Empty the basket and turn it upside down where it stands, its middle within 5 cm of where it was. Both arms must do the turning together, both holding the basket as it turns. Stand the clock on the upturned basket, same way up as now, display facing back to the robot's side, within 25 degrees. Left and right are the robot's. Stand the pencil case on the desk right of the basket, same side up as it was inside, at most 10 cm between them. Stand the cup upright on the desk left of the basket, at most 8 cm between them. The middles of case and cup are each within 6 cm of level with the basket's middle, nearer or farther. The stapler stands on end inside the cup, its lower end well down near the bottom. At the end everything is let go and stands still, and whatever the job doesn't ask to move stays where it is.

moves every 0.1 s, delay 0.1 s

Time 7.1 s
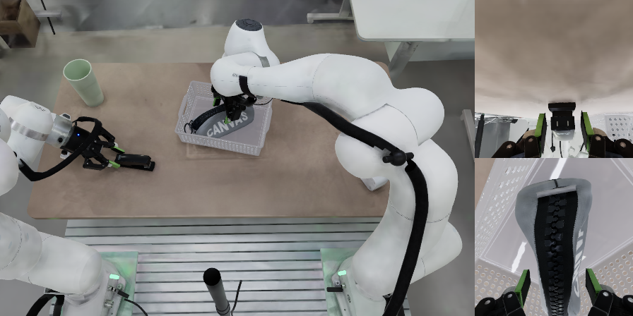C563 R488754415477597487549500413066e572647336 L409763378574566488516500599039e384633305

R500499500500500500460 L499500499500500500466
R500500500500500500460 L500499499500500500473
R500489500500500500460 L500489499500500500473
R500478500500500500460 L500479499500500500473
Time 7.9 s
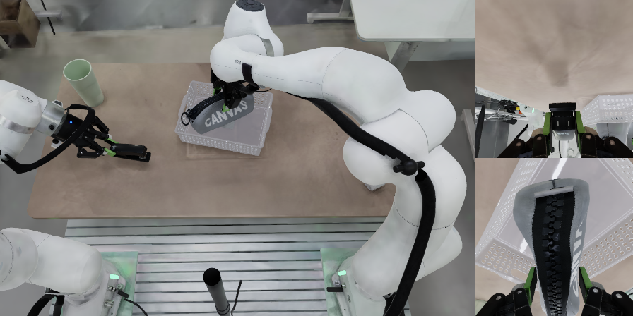C563 R488736415477597488549501413055e574643331 L408746381571569489515501599027e382632292

R532477504499502500490 L488466519496500512490
R534493503 L490474516497500510490
R535504503500501500490 L490479513498499509490
R523501503 L492485509498499506490
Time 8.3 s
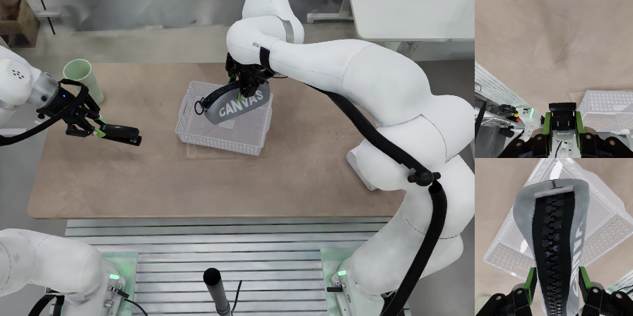C563 R501727417477597487547500412055e579639326 L404732388560579487513506599027e382632288

R523498502500502500490 L493484508498500506490
R528500502 L491483511498500507490
R538500503500502500490 L490478514498499509490
R526498501 L493484509498499506490
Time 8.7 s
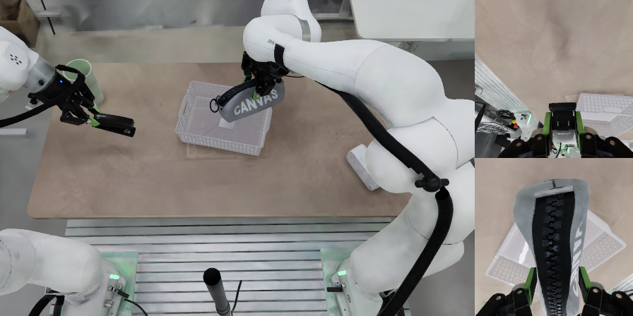C563 R513727419477597488545500411055e583637323 L400725393552584486512509599027e383632289

R522500500500501500490 L493487508499499507490
R527501503500502500490 L491484510498499509490
R538500505 L490478514498499511490
R536499503500502500490 L490478514498499510490
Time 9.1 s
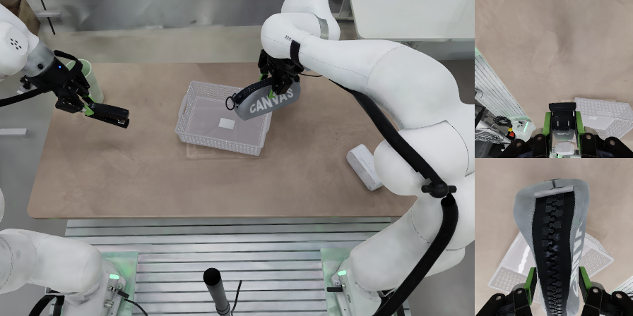C563 R527727421477597489543500410055e586636320 L397717399540590485508513599027e385632292

R532500501500503500490 L489481514499499510490
R529500502 L491482511498499509490
R531499503500502500490 L491481512498498511490
R532500503 L490481514499498512490
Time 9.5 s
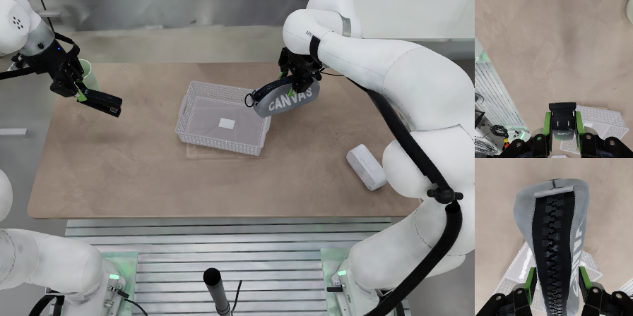C563 R539727422476597490540500408055e589634317 L394711404529594484505515599027e386632296

R526500502500502500490 L492484510499499510490
R527500502 L491485511499498510490
R529499502500502500490 L488485515499498512490
R524500502 L492487512499499509490
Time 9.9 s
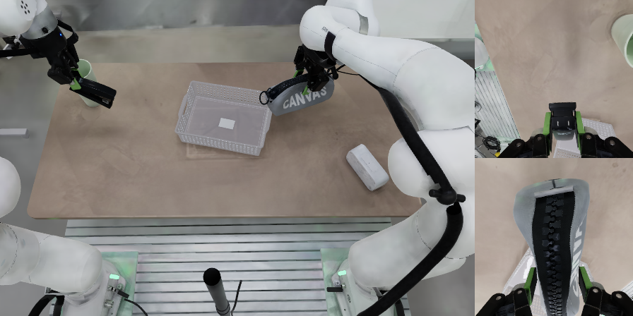C563 R551727423476597491537500407055e591634316 L390705409514598484500516599027e388632300

R523500502500502500490 L492489511499498509490
R524499502500503500490 L486490515500497513490
R535500503500504500490 L486487520501498516490
R533500503500503500490 L489489519500498515490
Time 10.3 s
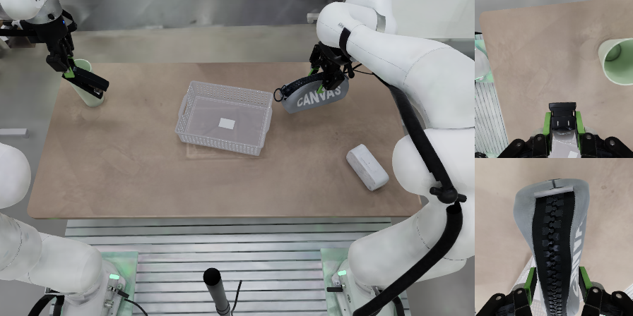C563 R562728425475597492533500406055e593633315 L386700416498599484495516599027e390633307

R526502502500502499490 L486493518500497514490
R526503502500502499490 L486494517500497515490
R525508502500503500490 L488495517501497515490
R523511503500503500490 L489496516501497515490
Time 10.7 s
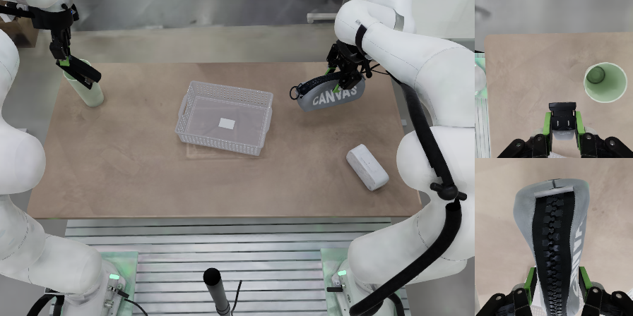C563 R574729426476597493529500404055e595633315 L382698424478596484489513598027e393635315

R516516503500503500490 L488497514502498515490
R512518503500503500490 L489498514502498515490
R507520502 L491498514502498515490
R505520501 L489497514502498515490
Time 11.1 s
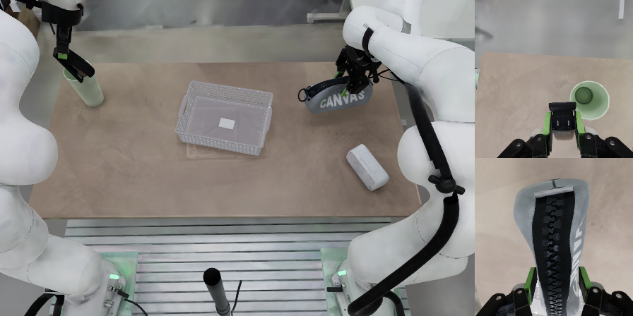C563 R581735427475597494525500403055e596634317 L378698430458590486484508598027e396637321

R502519501 L489497512503498514490
R501518501 L491497511503498513490
R500517501 L491497511502499509490
R500516501 L491498512501499506490
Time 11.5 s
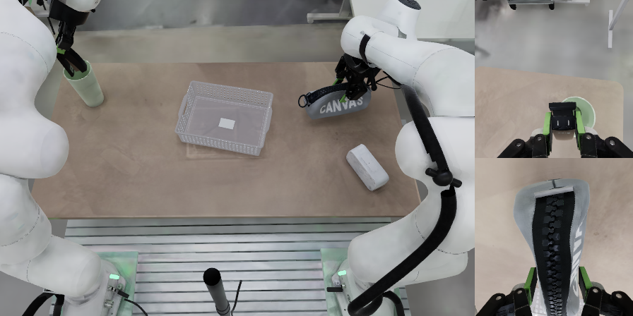C563 R582743427475597494525500403055e596635320 L374698435443581488481502598027e399640325

R500515501 L491497510501499503490
R499514500 L492496509
R499509500 L495496505
R499507501 L497497502
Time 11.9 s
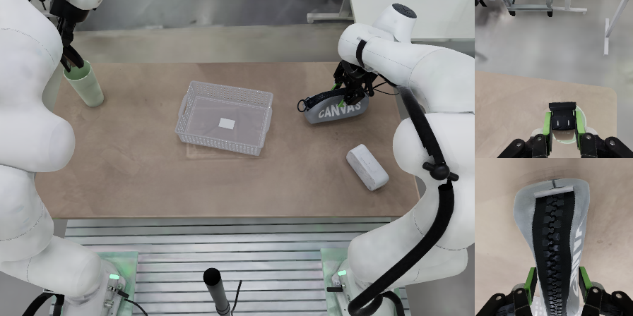C563 R582750427475597494525500403055e596636323 L372698440440579488481500598027e400642329

R500506501 L498498500
R500509501 L498498499
R499506501 L498498499
R499505501 L498497499
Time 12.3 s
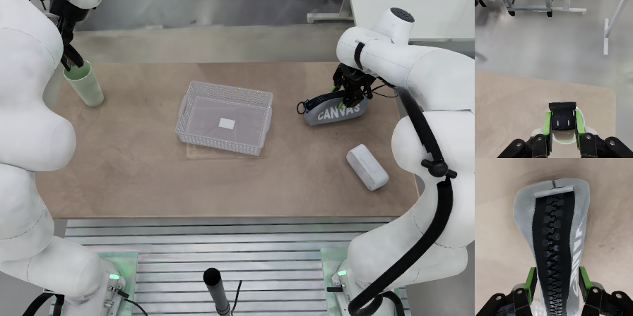C563 R582752427475597494525500403055e596636324 L372698440440579488481500598027e400642329

R499505500 L498497499
R500508500 L498497499
R499506501 L498497499
R499502501 L498497499
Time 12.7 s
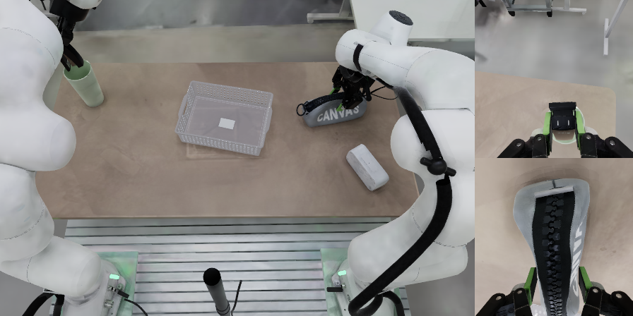C563 R582754427475597494525500403055e596637324 L372698440440579488481500598027e400642329

R499502501 L498498499
R499502501
R499502501
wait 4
R500501501500501500521 L500509501
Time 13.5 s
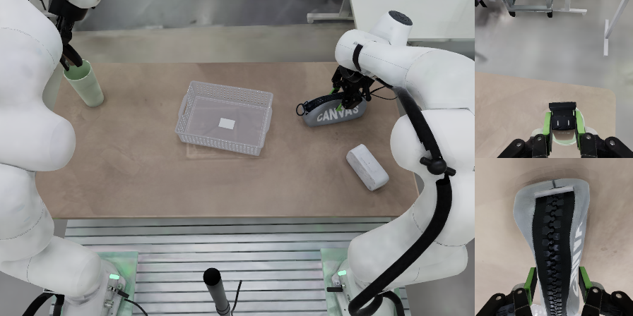C563 R582755427475597494525500403055e596637325 L371698440440579488480500598027e400642329

R500500500500501500521 L500518501
R500489500500500500521 L500525502
R501477499500500500514 L500524502
R501464498499500500505 L500520501
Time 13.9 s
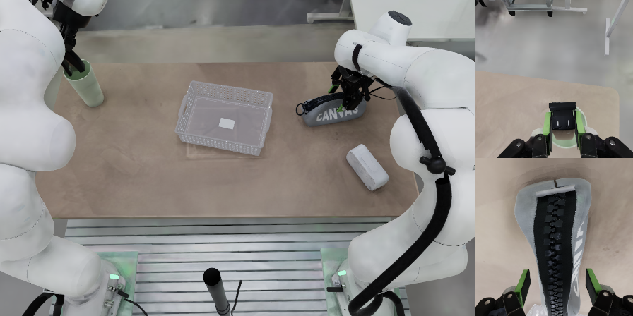C563 R582752428475597495525501403076e596636324 L371706440439578488480500598027e400642329

R502461497 L500517501
R502465498 L500514501
R503469498 L500516502
R503472497 L500520502
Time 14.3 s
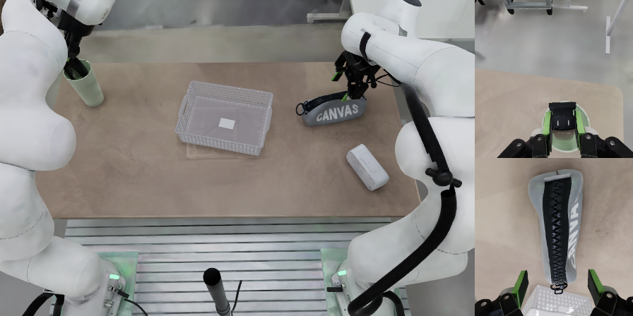C563 R582738428475597494525500403076e596635319 L371712439439579488480500598027e400642330

R502482497 L500521502
R502493497 L500519502
R502500497 L500517501
R502498499 L499517501
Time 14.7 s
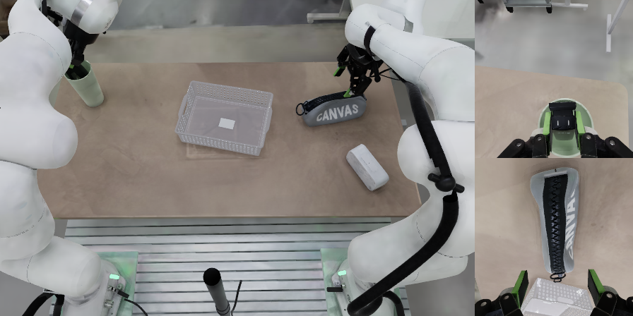C563 R582734428475596494525500403076e596634318 L371719440439579488480500598027e400643331

R502497499 L499517502
R502497498 L499515502
R502497498 L500514502
R502497498 L500513501
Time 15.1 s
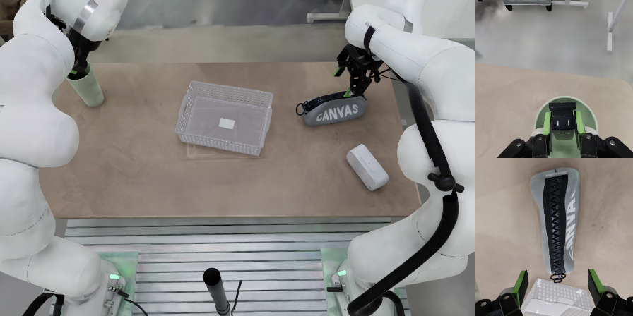C563 R582734428475597494525500403076e596634318 L371726439439579488480500598027e401643332

R502497498 L500508502
R502497498 L499507502
R502497498 L499507502
R501497498 L499510501
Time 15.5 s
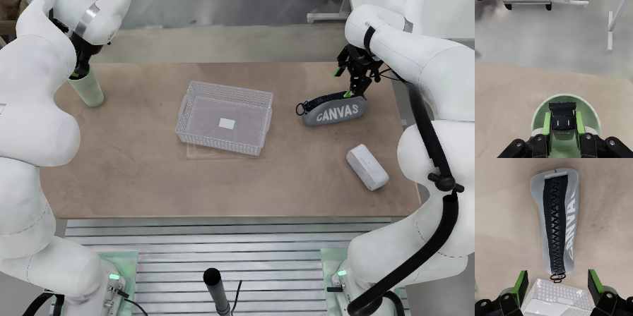C563 R582734428475597494525500403076e596634318 L371729440439579488480500598027e401644333

R501498499 L500506501
L500505502
L500506502
L500509502
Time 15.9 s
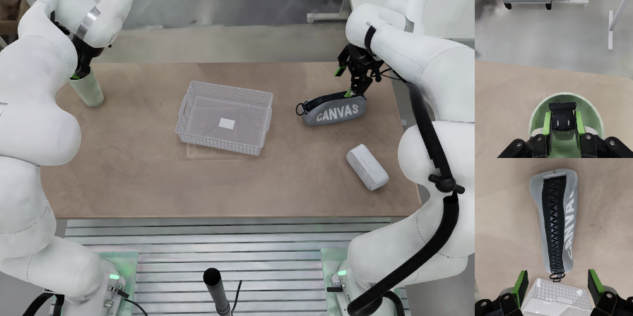C563 R582734427475597494525500403076e596634317 L371732439439579488480500598027e401644333

L500506501
L499501501
L499499501
hold
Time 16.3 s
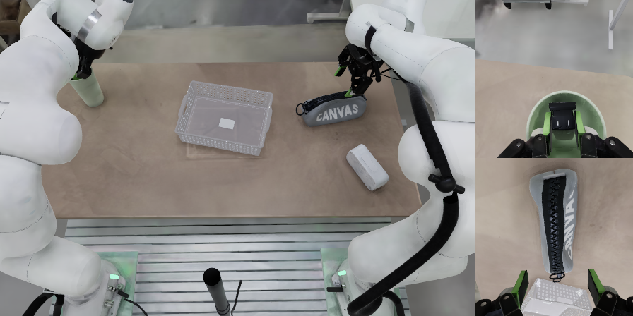C563 R582734427475597493525500403076e596634317 L371733440439579488480500598027e401644334

hold
hold
R494500497500502501460 L500501501500500500514
R487500495500505501460 L500500501500500500506
R483500492499510503460 L501489501500500500506
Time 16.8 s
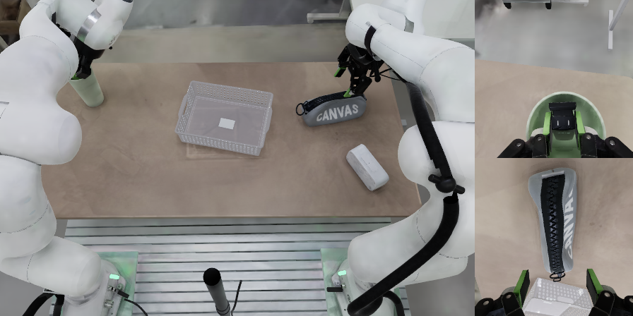C563 R581734427474596493522499403068e596634317 L371733440439579488480500598030e401644333

R483501493498515504468 L501479501
R487501494498514504478 L504468498
R487501495498512503487 L507466497
R488500495498511503500 L509469497500499499500
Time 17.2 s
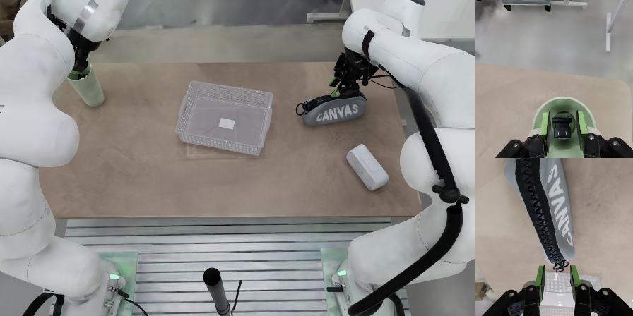C563 R575734424469595496503496400032e596633313 L372723440439578488481499598033e401643332

R489500496498511504500 L520486495501497496500
R489501496498512504500 L531502492501495494500
R488501495498511503500 L535509491501495495500
R488500495497512503500 L534508492502493493500
